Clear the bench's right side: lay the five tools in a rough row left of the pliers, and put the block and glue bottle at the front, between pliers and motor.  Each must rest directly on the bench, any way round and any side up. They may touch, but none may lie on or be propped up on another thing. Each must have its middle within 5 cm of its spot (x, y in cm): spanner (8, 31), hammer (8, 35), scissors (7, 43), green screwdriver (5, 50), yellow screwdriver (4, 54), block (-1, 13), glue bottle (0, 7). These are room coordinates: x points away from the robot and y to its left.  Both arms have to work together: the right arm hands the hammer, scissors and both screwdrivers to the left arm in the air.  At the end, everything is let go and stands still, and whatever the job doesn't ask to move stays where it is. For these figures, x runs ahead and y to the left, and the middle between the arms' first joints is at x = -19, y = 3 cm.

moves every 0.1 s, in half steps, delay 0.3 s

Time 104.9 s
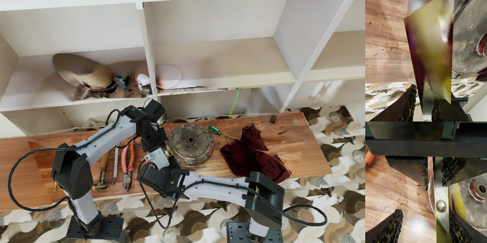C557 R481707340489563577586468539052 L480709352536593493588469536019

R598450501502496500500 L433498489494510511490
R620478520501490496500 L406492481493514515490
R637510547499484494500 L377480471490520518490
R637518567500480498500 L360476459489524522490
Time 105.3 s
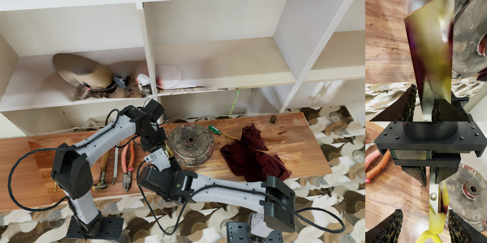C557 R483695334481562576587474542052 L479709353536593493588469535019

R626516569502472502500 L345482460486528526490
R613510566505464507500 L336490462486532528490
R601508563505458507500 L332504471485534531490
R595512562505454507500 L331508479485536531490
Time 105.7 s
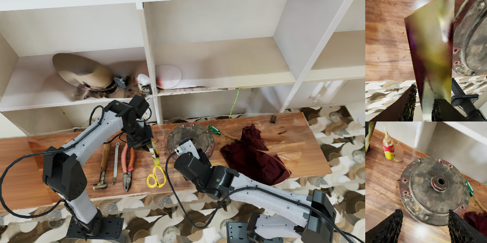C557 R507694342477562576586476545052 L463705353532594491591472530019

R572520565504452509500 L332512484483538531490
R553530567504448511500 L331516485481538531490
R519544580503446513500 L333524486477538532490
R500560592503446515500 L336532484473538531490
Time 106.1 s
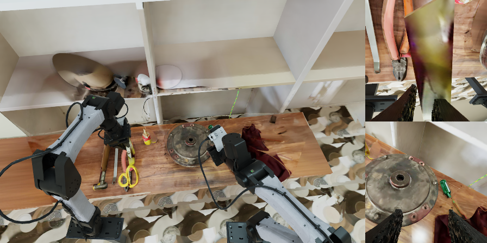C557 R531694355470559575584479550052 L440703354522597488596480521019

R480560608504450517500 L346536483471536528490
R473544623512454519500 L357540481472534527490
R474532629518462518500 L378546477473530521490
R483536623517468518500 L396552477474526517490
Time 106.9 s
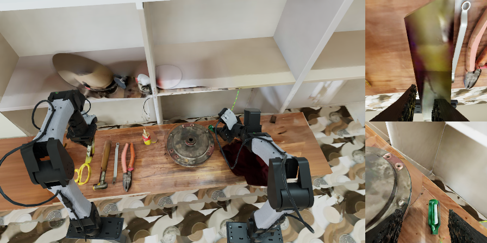C557 R537714387440555558564490576052 L401709359503598483600497501019

R512530513494496507500 L471542473478506507490
R508522508495498505500 L476534470478504507490
R507516506495498505500 L479530467478504507490
R507516506495498505500 L479528467478504505490
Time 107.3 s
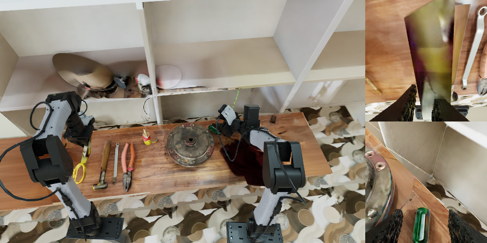C557 R537720395435552555561491579052 L396713360501599483600499498019

R507516506495498505500 L481528465476504505490
R507518506495498505500 L481528465476504505490
R507518504495498505500 L481528465476502507490
R507520504495500505500 L481528465476502507490
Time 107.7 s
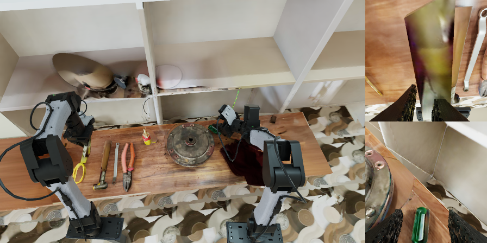C557 R537720395435552555560491579052 L396714361500599484600499497019

R509520504493500505500 L481528465476502507490
R509522504493500505500 L481528465476502507490
R510522502493500505500 L481528465476502505490
R508522502493500505500 L481528465476502505490
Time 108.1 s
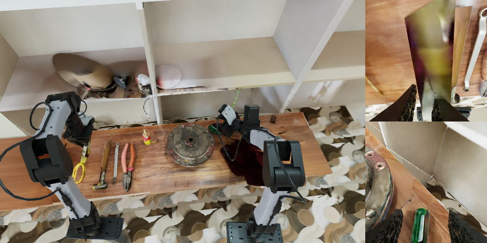C557 R537719395434551555560491580052 L395714361500599484600499497019

R510522502493500505500 L485524466478502505490
R510522502493500505500 L488518469481502504490
R508522502491500504500 L490516471483502504490
R508524502491500504500 L490516471483502504490
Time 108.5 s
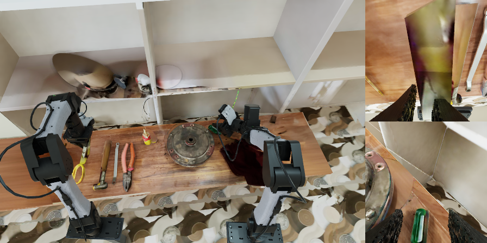C557 R537719395434551555560491579052 L395715360500598482600500497019

R510522502493500505500 L490516471483502504490
R508522502491500504500 L490516471483502504490
R508522502493500505500 L490516471483502504490
R508524502491500504500 L490516471483502504490
R510524502491500504500 L491512476485502503490
R508522502491500504500 L494508480487502501490
R508522502493500505500 L498500483492502500490
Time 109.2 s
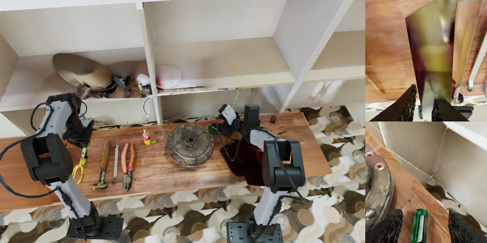C557 R537719395434551556560491579052 L394716359499598480600501497019

R510522502491500504500 L499498485492500498490
R510522502491500504500 L501498486492500498490
R508522502491500504500 L501498486494500499490
R508524502491500504500 L501496486494500499490
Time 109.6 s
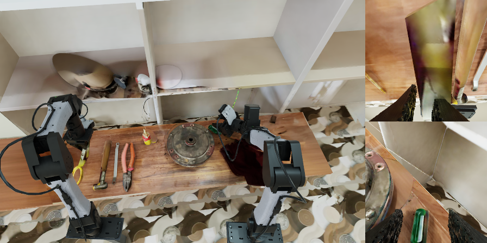C557 R537719395434551556560490579052 L393718358497597477600502496019

R508524502491500504500 L501496486494500499490
R508524502491500504500 L501496486494500499490
R510522502491500504500 L501496486494500499490
R508524502491500504500 L501496486494500499490
R508520502493500505500 L501496488
R504518499493500505500 L500498490
R504516499493500503500 L501498494
R506516499493500503500 L501498496
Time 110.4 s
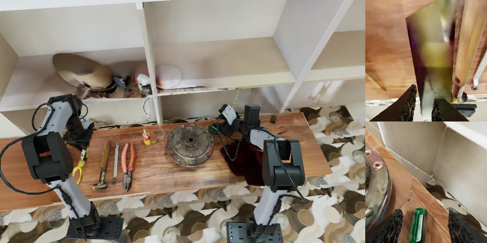C557 R538720395434551555560491579052 L393718358497597476600502496019

R506516499493500503500
R504516499493500503500
R506516499493500503500
R504516499493500503500
R506516499493500503500
R506516499493500503500
R506516499493500503500
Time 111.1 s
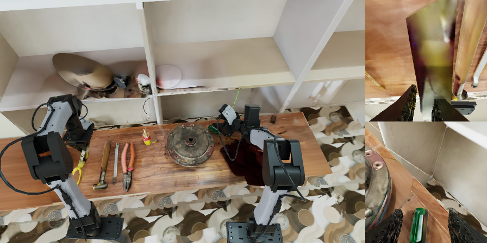C557 R537720395434551555560491579052 L393717357498597474600501496019

R506526499491500502500 L500508502
R509534498489502504500 L500516502
R509554496485506503500 L499538504
R510568494481508502500 L498556510
R510582492477508501500 L497574522
R513596487473510500500 L495582532510500502490
R512588484475510501500 L495578540512500503490
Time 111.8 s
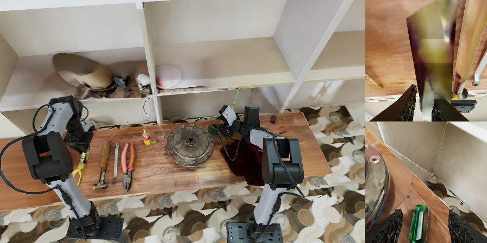C557 R538724396434553554560494579052 L394720354498596471600500496019

R512578484478510499500 L494570546512500503490
R511560486482508500500 L496558548514500503490
R511552486484508499500 L496550544512500503490
R509542486488506499500 L498538536512500503490
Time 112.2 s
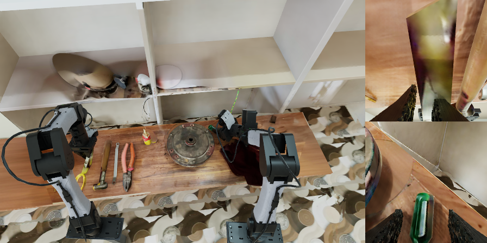C557 R538734395435557550561501579052 L394730354499595469600500496019

R509534488490506500500 L499530531510500502490
R509532488490506500460 L498520526510500502490
R509532488488506499460 L499516522508500502490
R509534486488506499466 L500514520508500502490
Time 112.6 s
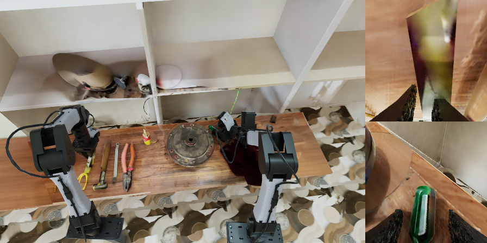C557 R538737394435559549562503578052 L393736358499596471600500496019

R509534486488506499479 L500514518506500501490
R509534486488506499480 L500514518506500501490
R509534486488506499480 L500512516506500501490
R506520489492506500490 L500512518508500502490
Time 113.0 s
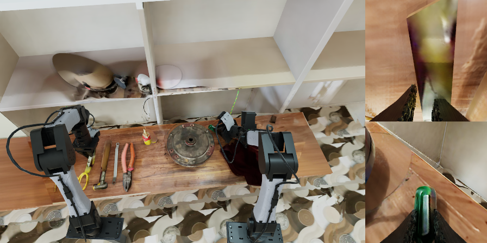C557 R539737395435558549562503578020 L393737358498596472600500496019

R502506490496504501490 L500510518508500502490
R502506490 L500510518508500502490
R502508490 L500510516506500501490
R504508491 L500510516506500501490
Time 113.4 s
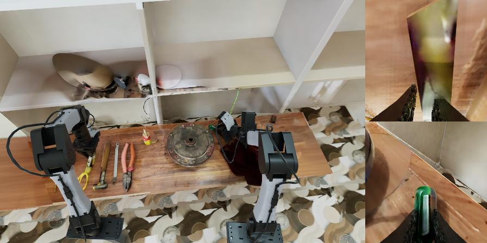C557 R539737395435558549562503578020 L393737358499596471600500496019

R502508490 L500510516506500501490
R502508490 L500510516506500501490
R504508491 L500510516506500501490
R502508490 L500510516506500501490
R502508490 L501508513
R502508490 L502504511
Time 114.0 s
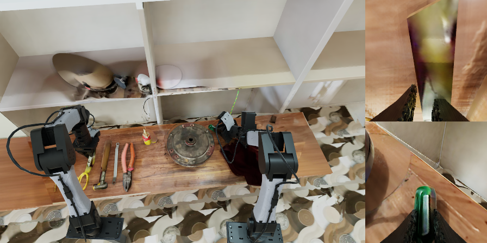C557 R539737395435558550563503578020 L393738359498596472600500496019

R502508490 L503502507
R502508490 L503500505
R502508490 L503500505
R503508488 L503500505
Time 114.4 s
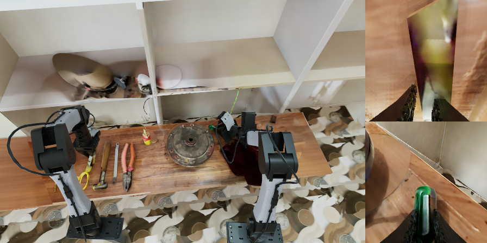C557 R539737395435558550563503578020 L393739360498596473600501496019

R502508490 L503500505
R502506490 L503500505
R502508490494502499490 L503500505
R502508490494502499490 L503500505
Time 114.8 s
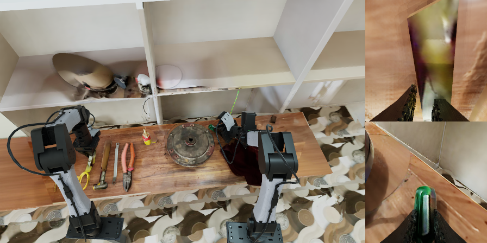C557 R539737395435557550563503578020 L393739360498596473600501496019

R502506490494500499490 L501500504
R502506490494500499490
R502508490494500499490
R502508490494500499490
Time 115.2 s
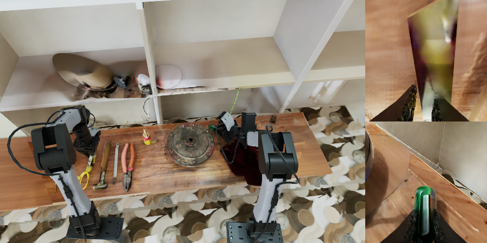C557 R539737395435557551563503578020 L393739360498596474600501495019

R509500488494500499490 L500500502502498500518
R515492487492500498490 L500500502502498500518
R526468477492500498490 L500500502500498500516
R535444469492500498490
R539410451497502497490 L500494502
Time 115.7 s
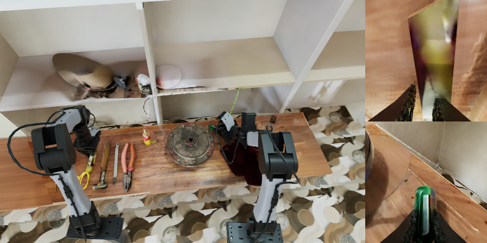C557 R539737395435557551563503578020 L393739360498596474600501495027

R536380440 L500488502
R523360421511502498490 L500484498
R516358409515504499490 L499480494
R504374390516510500490 L501460484
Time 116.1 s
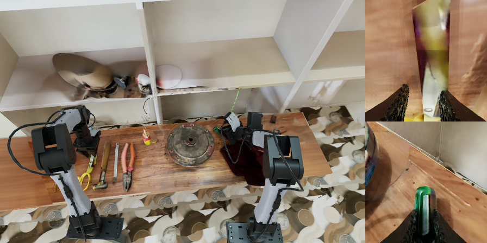C557 R545732390438561549566508575020 L393739360498596474600501495036

R499388385516516500490 L503442476
R487400393516522500490 L517414469502496498500
R474408404516526500490 L530392466505494497500
R444422426516528500490 L561380466504488493507
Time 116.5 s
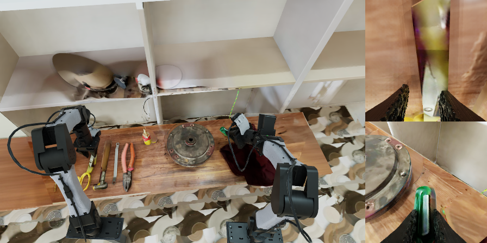C557 R548713375441559556570502572020 L393738360498596473600501495036

R421436440516530500490 L586380470503482488507
R401454466516534500490 L618392477502474480507
R396460487518542500490 L638402477502468474500
R392456509524550501490 L651408476501464469505
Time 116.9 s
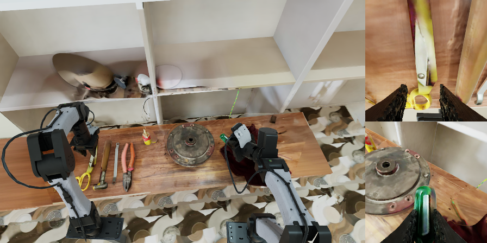C557 R542701358448554566577495564020 L397726357497597474600502496040

R391444523532556505490 L657408477501460467500
R391434531537560508490 L658408479503456466505
R383408538544562516490 L660406482504454464500
R382392535547556520490 L660406482504454464505
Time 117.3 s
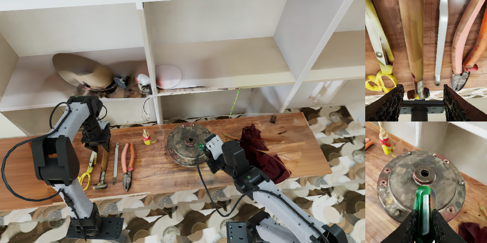C557 R519704348456558569579488560020 L416715356507597476600494504047

R385398528544550524490 L659404486502454464500
R406426510533536517490 L652412486501458466500
R421452497522526511490 L648418489503460468500
R443480481511512505490 L633440492508464475500
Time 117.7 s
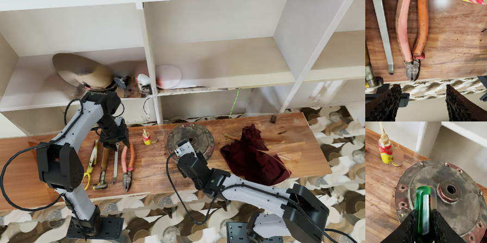C557 R498705348474553581587476544020 L440706354522596480597482519053

R455500472503502497490 L623454498513470478500
R470512469500496492490 L599472505516478485500
R474512470498492491490 L580484509517484489500
R476500478499494496490 L555492512516488493500
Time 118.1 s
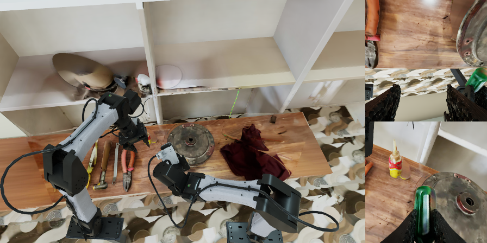C557 R486706346480548586589473536020 L461700351530594482592477532054

R477494485500494498490 L536498514515490495500
R478488489 L519496514511492496500
R479484493 L511494515509494496500
R479480493 L509488514510494494500
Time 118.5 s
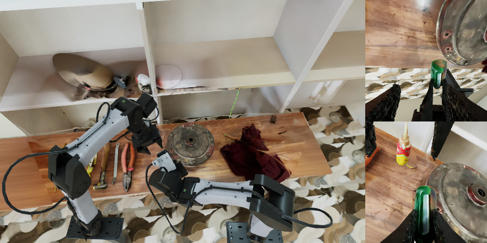C557 R485711342481552583586468540020 L473700349532594487590474535054

R479478495503498505490 L508488512508496493500
R479478495503498505490 L508488510508498493500
R479478495503498505490 L508488510508498493500
R479478495503498507490 L508488510508498493500
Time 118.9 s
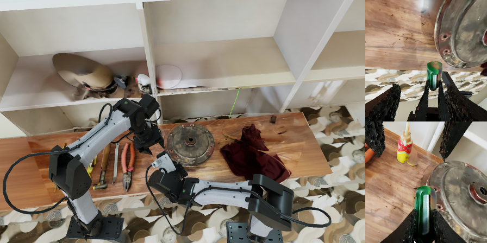C557 R484712341481553583586467540020 L473701349531594488590475537054

R479476495503498507490 L508488510508498493500
R480476498503498507490 L508488510508498493500
R482476500503498507490 L510488510508498492500
R482476500503498507490 L510488510508498492500
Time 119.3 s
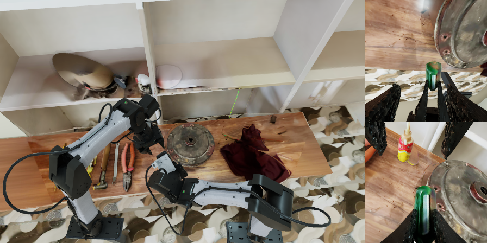C557 R484713341481553583585467541020 L473701349531594488589475537054

R482476500503498507490 L506488510508498493500
R482476500503498505490 L505490507507498495500
R482476500503500505490 L503490505505500495500
R484478500503500505490 L503490505505500495500
